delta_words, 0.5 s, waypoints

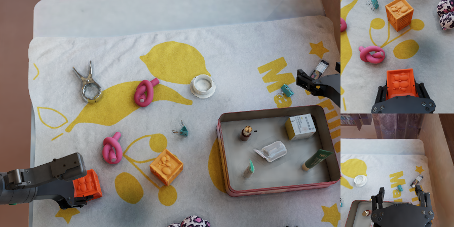R 294 668 363, -14 59 80, 98 -2 19, 72. L -187 845 174, 59 79 18, 30 0 -95, 45. Camera 879, 0 93 38, 100 0 0

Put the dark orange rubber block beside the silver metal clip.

L up 12 tipaway 0 close 45
